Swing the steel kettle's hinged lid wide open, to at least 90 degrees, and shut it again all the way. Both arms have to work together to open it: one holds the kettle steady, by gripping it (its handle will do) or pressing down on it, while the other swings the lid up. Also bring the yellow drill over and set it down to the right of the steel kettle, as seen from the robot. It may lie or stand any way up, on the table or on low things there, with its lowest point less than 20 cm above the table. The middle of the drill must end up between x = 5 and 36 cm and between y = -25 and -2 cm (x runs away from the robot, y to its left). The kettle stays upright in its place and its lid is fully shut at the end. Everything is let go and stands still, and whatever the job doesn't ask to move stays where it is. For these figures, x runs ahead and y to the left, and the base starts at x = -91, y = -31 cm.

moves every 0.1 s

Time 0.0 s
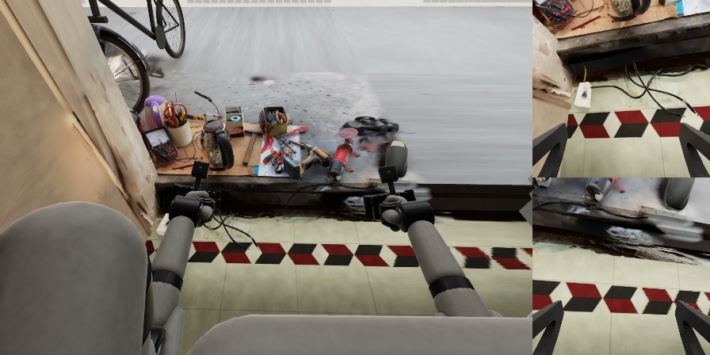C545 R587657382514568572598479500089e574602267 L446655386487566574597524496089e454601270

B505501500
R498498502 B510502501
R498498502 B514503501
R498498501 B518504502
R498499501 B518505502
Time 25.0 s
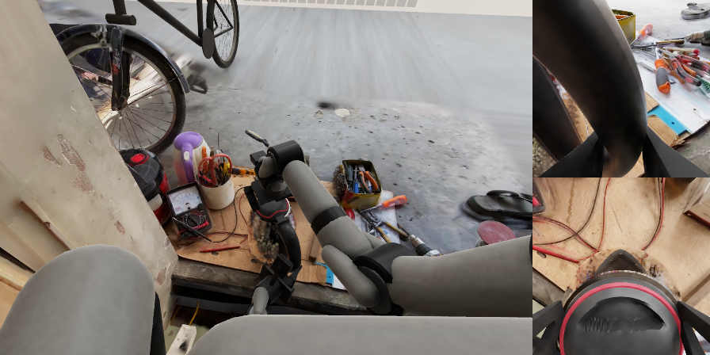C546 R496651374483593532590501544089e538592291 L518681341568521571571506430028e465613247

R505506492
R504506494
R502505496
R501503497499500499495
R502503497499500499495
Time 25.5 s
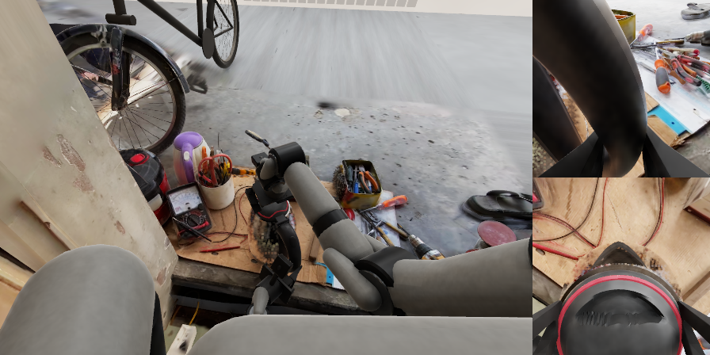C546 R497652373483594531590501544089e539593290 L518681341568521571571506430028e465613247

R502504497499500499495
R501504497499500499505
R501503497
R501502498
R501503498
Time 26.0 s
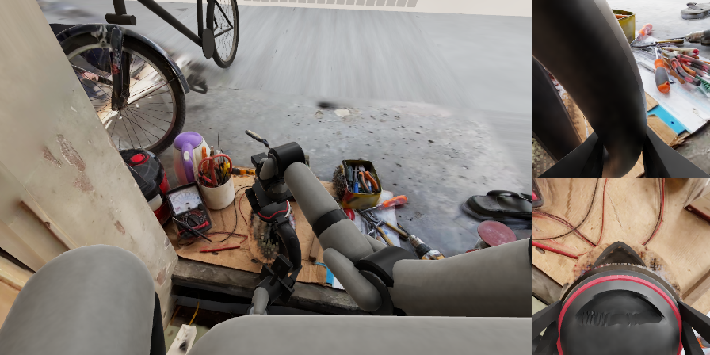C546 R497652372484594531590501544089e539594289 L518681341568521571571506430028e465613247

R501503499
R501503499
R500502499
hold
R501502499
R500502500
R500502500
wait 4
R501500500502500501500
R501498500504500502500
R500496500507499504500
R501494500510499505500
R501491499513500506500
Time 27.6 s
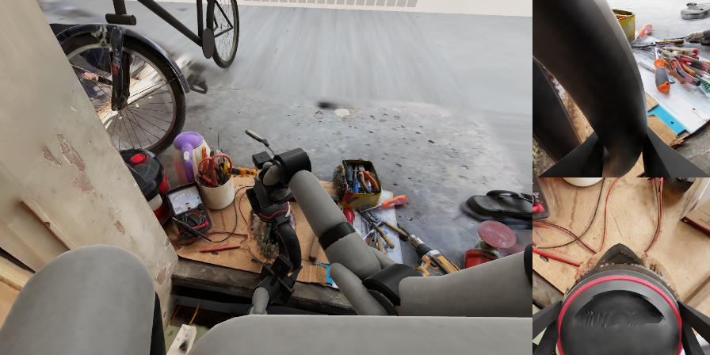C546 R497649372479589540589501545088e542599284 L518681340568521571571506430028e465613247

R502489499514500507500
R503488498515500508500
R504486497517500508500
R505486495517500508500
R505487495517500508500e512517463
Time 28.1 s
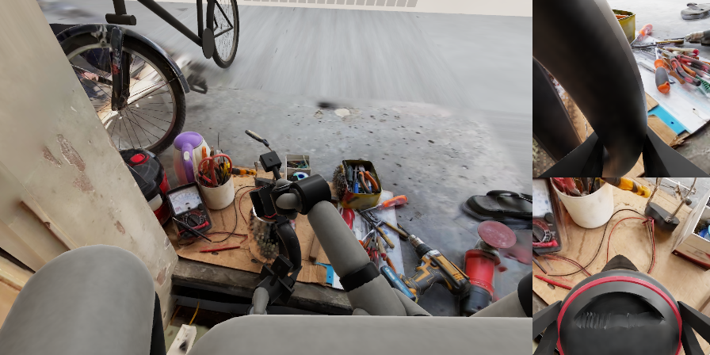C546 R497642370468571562589501545088e550607269 L518681341568521571571506430028e465613247

R506487494518500508500e511516462
R506488492518500508500
R507489491517500508500
R507489490517500508500
R506490489517499508500
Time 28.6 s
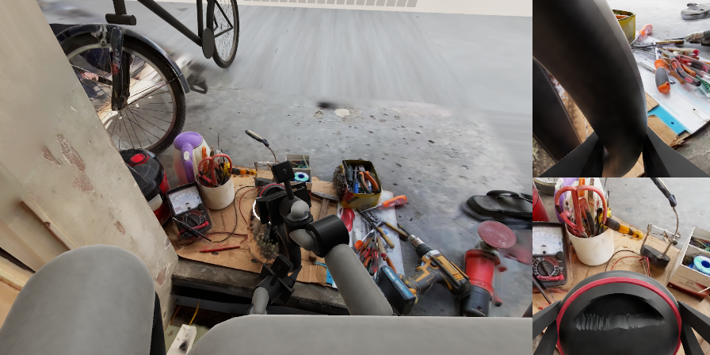C546 R499636366460545580590501544088e555612252 L518681341568521571571506430028e465613247

R507491488518499508500
R508492487518499508500
R508493486517500507500
R508496486517500507500
R507495487518499508500
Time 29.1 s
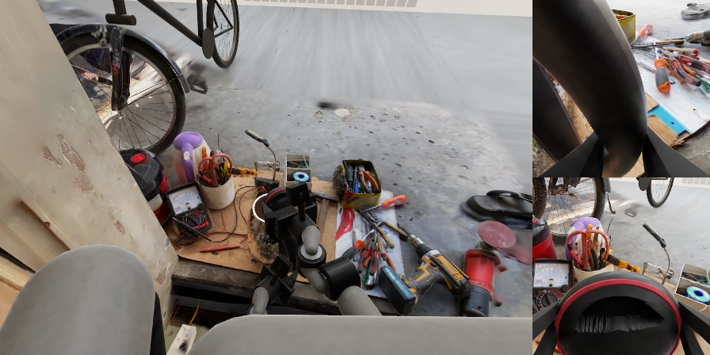C546 R503632360456512589590501544088e558613240 L518681341568521571571506430028e465613247

R507497486518499508500
R508498486517499507500
R508500487516499506500
R507501488515499506500
R506502492511500505500
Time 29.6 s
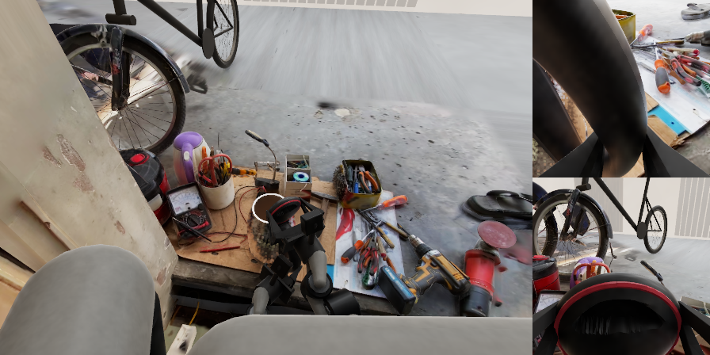C546 R506631354456482588589501545088e558613236 L518681341568521571571506430028e465613247

R504502495508500503500
R502501498504500501500
hold
hold
hold
R499501503498499498500
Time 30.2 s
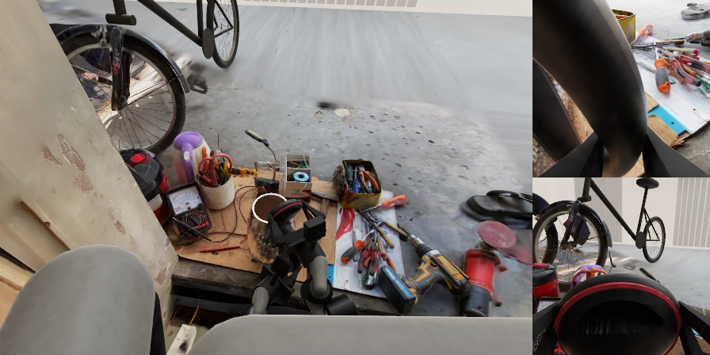C546 R507631353457478587590501544088e557614237 L518681341568521571571506430028e465613247

R498500506495499497500
R496500509490499494500
R494501509487499493500
R493502511485500491500
R492503513483500490500
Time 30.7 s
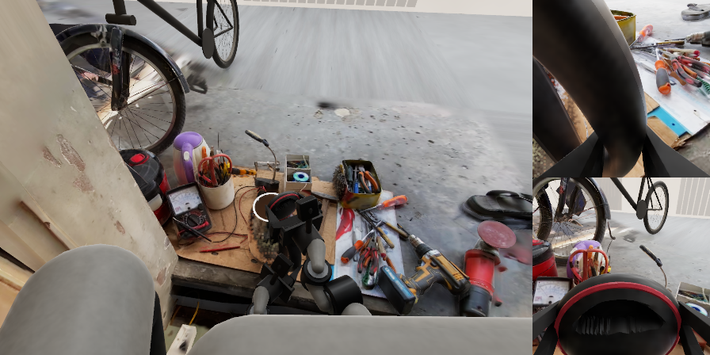C546 R505631358456502590590501544088e558613238 L518681341568521571571506430028e465613247

R491504514482499490500
R492505514483499491500
R491507514483499491500
R492508514483499491500
R492510513482500491500
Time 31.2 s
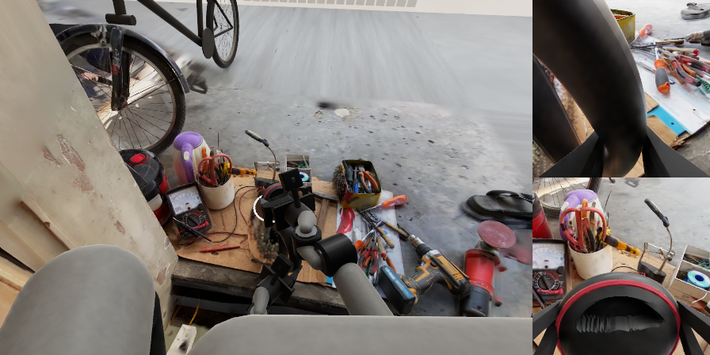C546 R501634365459537583590500544088e556613248 L518681341568521571571506430028e465613247

R492511512482500491500
R492513511482499491500
R493514510482499491500
R493516509482499491500
R493517507482499491500
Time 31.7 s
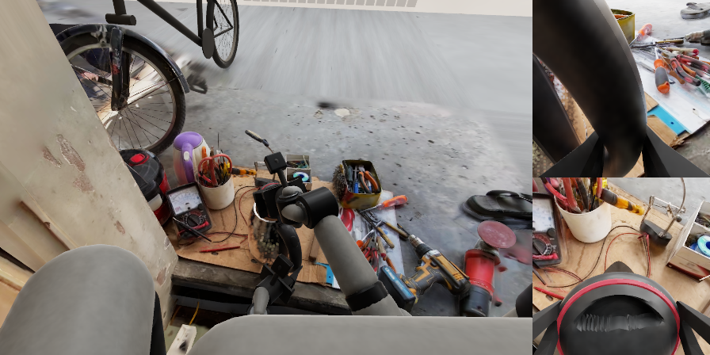C546 R498640371467568566590500544088e549609266 L518681341568521570571506430028e465613247

R494518506482499491500
R495519504481500491500
R496519502482500492500
R497517501484500493500
R498515499487499494500
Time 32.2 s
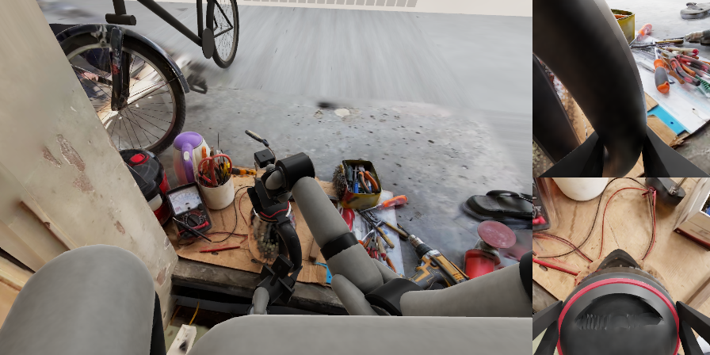C546 R497647373479587544590499544088e541600282 L518681341568521570571506430028e465613247

R499514498489499495500
R499511498492499497500
R499508497494500499500
R499506497496500500500
R499505497
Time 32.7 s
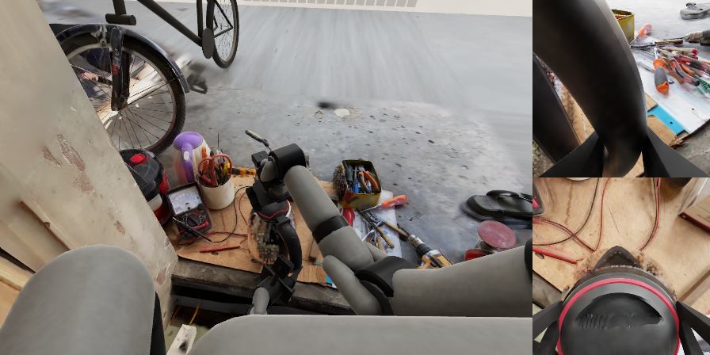C546 R497650373483592535590499544087e539596287 L519681340568521570571506430028e465613247

R499504498
R499504497
R499504497
R500504497
R500503498
